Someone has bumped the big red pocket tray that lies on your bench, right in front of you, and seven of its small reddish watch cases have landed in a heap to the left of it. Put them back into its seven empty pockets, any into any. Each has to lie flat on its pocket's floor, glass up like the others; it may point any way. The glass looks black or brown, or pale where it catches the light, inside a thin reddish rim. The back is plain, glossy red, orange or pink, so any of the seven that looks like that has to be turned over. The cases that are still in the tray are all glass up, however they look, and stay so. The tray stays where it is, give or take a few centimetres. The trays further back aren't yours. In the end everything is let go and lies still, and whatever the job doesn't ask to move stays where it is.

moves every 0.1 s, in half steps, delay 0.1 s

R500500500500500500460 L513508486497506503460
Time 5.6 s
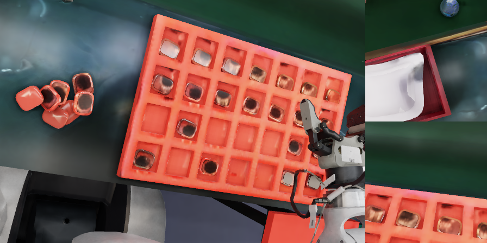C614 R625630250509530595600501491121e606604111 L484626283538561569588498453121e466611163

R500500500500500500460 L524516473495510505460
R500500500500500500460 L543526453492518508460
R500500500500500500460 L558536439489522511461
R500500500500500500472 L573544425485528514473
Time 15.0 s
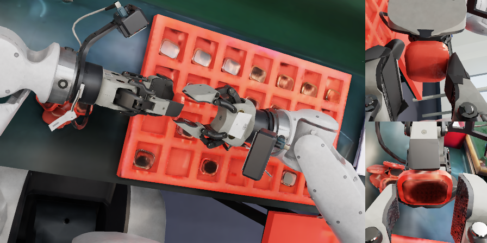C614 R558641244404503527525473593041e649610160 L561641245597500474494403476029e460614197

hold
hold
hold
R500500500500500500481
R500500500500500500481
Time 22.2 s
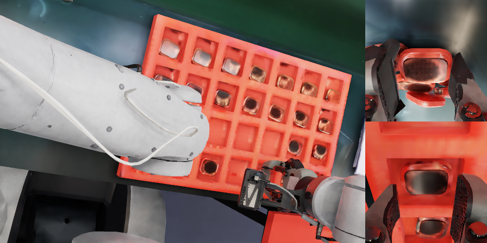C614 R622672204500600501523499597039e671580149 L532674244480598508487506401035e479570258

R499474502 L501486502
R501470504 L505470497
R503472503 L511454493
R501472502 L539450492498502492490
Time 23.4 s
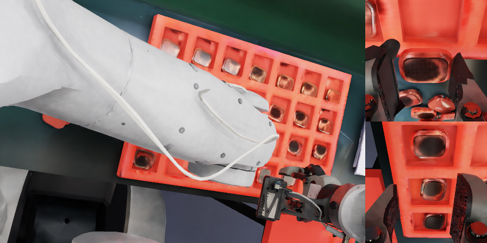C614 R622656204500600501523499597039e674572150 L562664237502600501478501402035e491566259

R502480501 L521506492
R500488500 L509504496
R500494500 L505502495
L501500498
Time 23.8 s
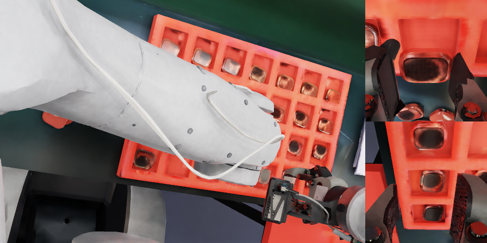C614 R622654204500600501523499597039e674569150 L564665237503600500477501403035e493567259

L501500498
hold
hold
hold
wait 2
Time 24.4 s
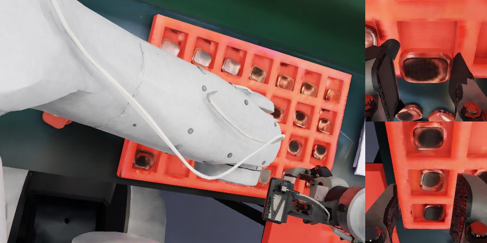C614 R622653204500600501523499597039e674569150 L564665236503600500477501403035e493568259

hold
L499510498
L497518497500498500490
L497514497
L497514497
L499514498
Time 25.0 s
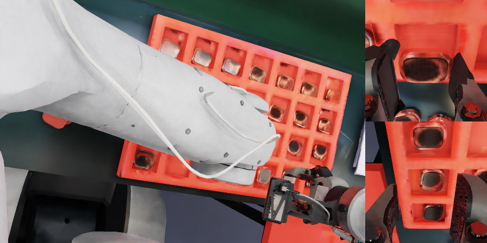C614 R622653204500600501523499597039e674569150 L564667236504600500478501402035e493568259

L497516497
L499510498
L499510498
L499510498
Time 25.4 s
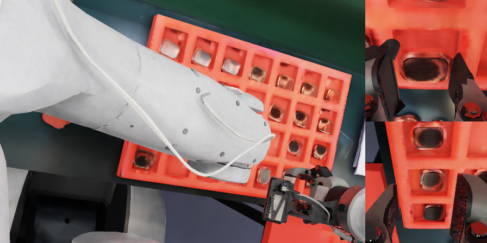C614 R622653204500600501523499597039e674569150 L564669236503600500478501402035e494570258

L499512496
L499512496
L499508498
L499504498
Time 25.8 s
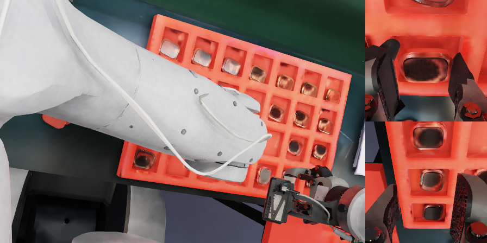C614 R622653204500600501523499597039e674569150 L564671236503600500478501402035e494570258

hold
hold
L499502498500500500514
L499502498500500500505
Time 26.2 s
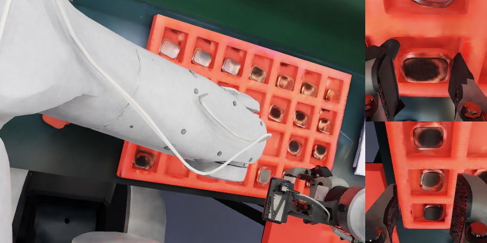C614 R622653204500600501523499597039e674569150 L564671236503600500478501402037e494571258

L499498498
L500494500
L500482500
L501470502
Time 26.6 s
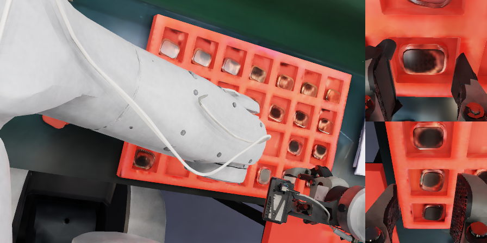C614 R622653204500600501523499597039e674569150 L564670235503600500478501402040e492569258

L481458507500506494500
L461452510500512485500
L430464518502520475500
L410480520502526468500
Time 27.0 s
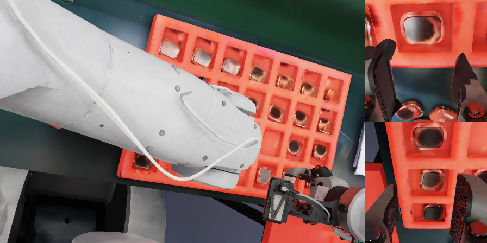C614 R622653204500600501523499597039e674569150 L558662237515599499468504405040e479564258

L393492518502526468500e330474458
L395496518502526468500e334478434
L394504516498524469500
L394508516500524469500
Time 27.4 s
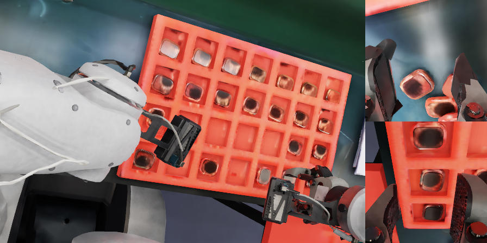C614 R622653204500600501523499597039e674569150 L538661240539592494450515415040e449558249

L398510521502524470500
L402514520501522473500
L422512519501516479500e452498444
L438512516500512485500e469502461
